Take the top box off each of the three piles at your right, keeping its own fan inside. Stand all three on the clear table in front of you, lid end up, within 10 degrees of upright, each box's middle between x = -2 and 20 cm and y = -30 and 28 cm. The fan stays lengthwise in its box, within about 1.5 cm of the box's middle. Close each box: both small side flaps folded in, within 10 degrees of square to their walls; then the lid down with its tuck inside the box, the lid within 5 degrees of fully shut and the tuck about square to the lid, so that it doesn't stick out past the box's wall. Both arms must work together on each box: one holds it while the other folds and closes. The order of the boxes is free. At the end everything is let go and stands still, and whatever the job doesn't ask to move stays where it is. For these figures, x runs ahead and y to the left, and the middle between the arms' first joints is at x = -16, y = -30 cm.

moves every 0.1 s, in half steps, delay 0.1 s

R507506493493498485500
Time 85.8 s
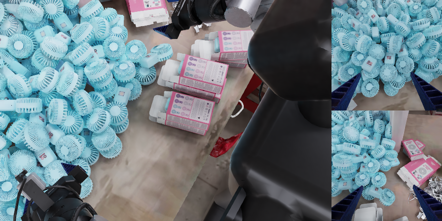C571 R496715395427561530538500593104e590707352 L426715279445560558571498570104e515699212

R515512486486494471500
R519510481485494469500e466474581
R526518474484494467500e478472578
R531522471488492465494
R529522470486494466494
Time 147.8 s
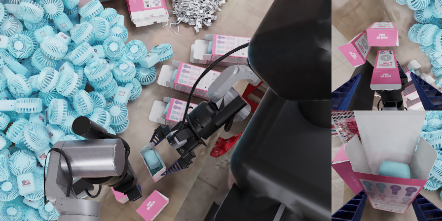C571 R490755292427536442438500579078e587699373 L476725285511599506452500588103e471646215

R494522501 L506504506
R494516501 L505502504
R496512500 L505502504
R496510500 L505502504
R496510500 L505502504
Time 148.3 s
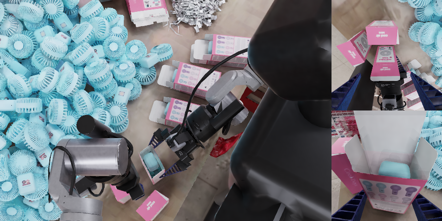C571 R489760291426535442438500579078e588701369 L478725286511599506452500588103e471646216

R494510499 L502502503
R496510500 L502502503
R496506500
hold
hold
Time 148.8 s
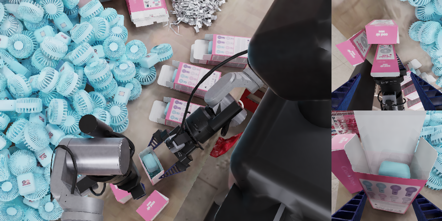C571 R489762291426535442438500579078e587702367 L478726286511599506452500588103e470647216

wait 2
L515508509
L528516518
L543528523
L546538525
L536528515
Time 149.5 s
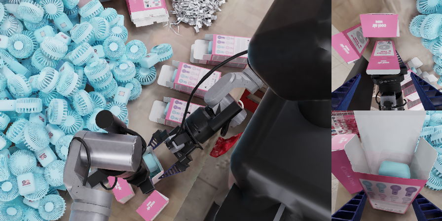C571 R489762291426535442438500579078e587702367 L484730291510599507452499588103e470651220

L524532508
L518544510
L518540505501500497485
L507530500499500498485
L502518499500500500473
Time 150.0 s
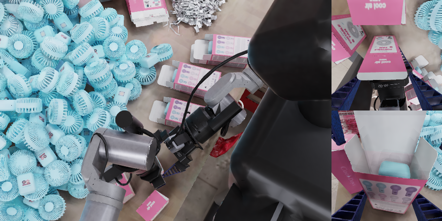C571 R488762291426535442438499579078e587702367 L490739294511599507453499588093e470658223

L500510500500500500479
L499508498500500500471
L499508498500500500480
L499510498500500500482
L499512498500500500490
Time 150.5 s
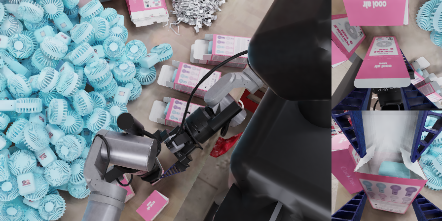C571 R488762291426535442438499579078e587702367 L490742294511599508453499588049e470659223

L499512498499500498495
L499508498
L499484498
L499462498e499492494
L489438497502500499500e499478487
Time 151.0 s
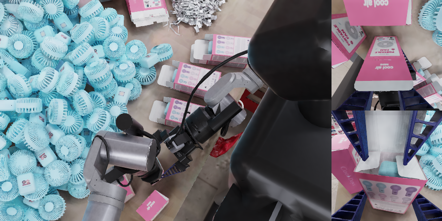C571 R488762291426535442438499579078e587702367 L490741293512599507453500588042e470659223

L488428496504498495500
L474440493507500493500
L468454487508500490500
L461482482505496490500
L458502482507498489500
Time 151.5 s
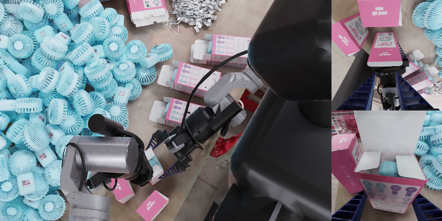C571 R488762291426535442438499579078e587702367 L486727291520597511453499588042e471652217

L473522486505498490500
L484534493503496493500
L513528506
L530520514
L546514525
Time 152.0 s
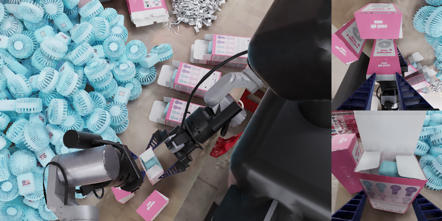C571 R488762291426535442438499579078e587702367 L483733290525596515452499588042e472654214

L552518526
L555516527e501536521
L549514526e502536522
L530508514
L519510507
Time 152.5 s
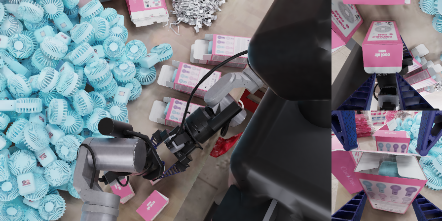C571 R488762291426535442438499579078e587702367 L495737297526595515452499588042e472661220

L519514507
L514520503
L502522499
L496516498
L492508495
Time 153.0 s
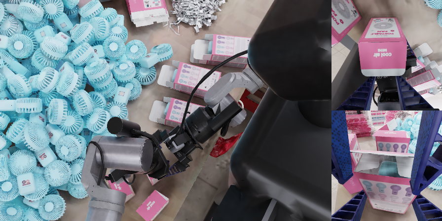C571 R488762291426535442438499579078e587702367 L498741298526595515452499588042e473664221

L486506492
L487504491
L486502492
L488500496
L484500493
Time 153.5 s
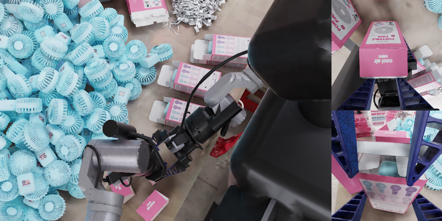C571 R488762291426535442438499579078e587702367 L496742297526595515453499588042e473664220

L486500492
L487500494
L493500497
L494500499
L496500500
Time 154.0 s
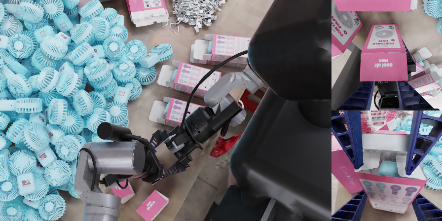C571 R488762291426535442438499579078e587702367 L494742296526595515452499588042e473663219

L496500500
L494500499
L494500499
L496500500
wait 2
L503492501
L508482505
L503464501499502503500
L495452496496502505500
L479464489495502508500
L471480483498502508500
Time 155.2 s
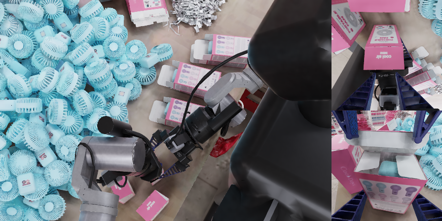C571 R488762291426535442438499579078e587702367 L492735295523596513452500588042e472660219

L475504483495500508500
L484520489495500508500
L503530498496502505500
L518528505498502504500
L523524507497500502500
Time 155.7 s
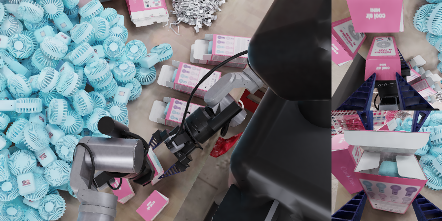C571 R488762291426535442438499579078e587702367 L487738293515598510452498588042e471659219

L517512504
L515510502
L514510503
L515512502
L514510503
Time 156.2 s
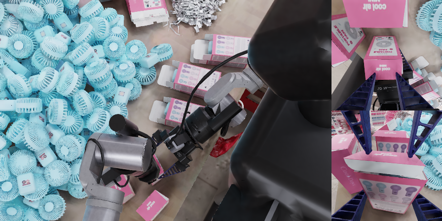C571 R488762291426535442438499579078e587702367 L490741294514599509452499588042e472662222

L514508503
L511510503
L508512502
L507508500
L507504500e504512500
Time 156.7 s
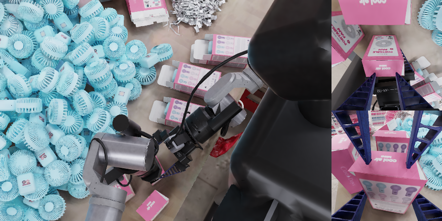C571 R488762291426535442438499579078e587702367 L491743294514599509452499588042e472663222

L507504500e504512500
L507502500
L507502500
L507504500
L507504500
L507502500
L507502500
R500500500500500500526 L506482499500502500519
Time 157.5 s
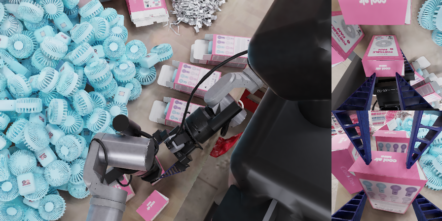C571 R488762291426535442438499579078e587702367 L491743294514599509452499588042e472664222

R500500500500500500526 L503462498500502500519
R508492505500500500522 L497442499501502502532
R513484506500500500505 L496432498499502503523
R511484503 L497444499499502503511
R525464510 L497444499499500503523
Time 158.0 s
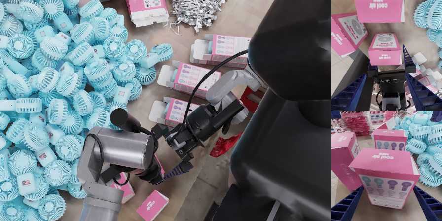C571 R490761293426536443439499579103e589701370 L490732293513599508452499588082e470658222

R542444526 L497434495499500503522
R545428526 L493436497499502503511
R541422519 L493444497e496476500
R522450505 L497468499
R508480495 L498490501
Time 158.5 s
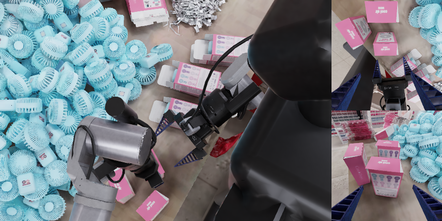C571 R499748300426536444439498579103e596694380 L488717292511599507452499588103e469651222

R503494493 L503500498
R501496494 L503500498
R501496494 L504500500
R501496494 L504500500
R501496494 L504500500
R501496497
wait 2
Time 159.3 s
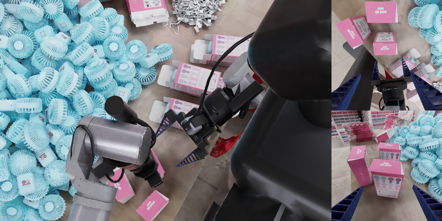C571 R499746299426535443439499579103e597693381 L488717292511599507452499588103e469651222

hold
hold
hold
hold
hold
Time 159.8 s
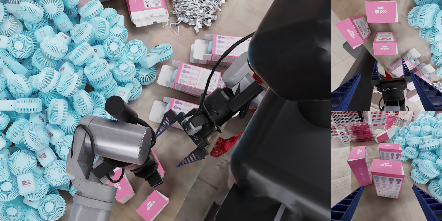C571 R499746299426535443439499579103e597693381 L488717292511599507452499588103e469651222

hold
hold
hold
hold
hold
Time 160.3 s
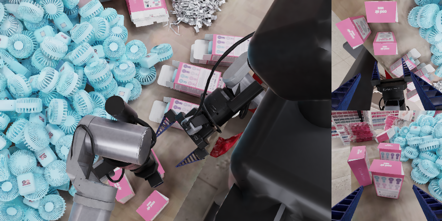C571 R499746299426535443439499579103e597693381 L488717292511599507452499588103e469651222

hold
hold
hold
hold
hold
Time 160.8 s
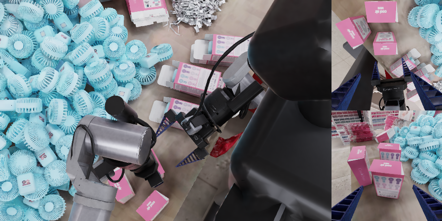C571 R499746299426535443439499579103e597693381 L488717292511599507452499588103e469651222

done
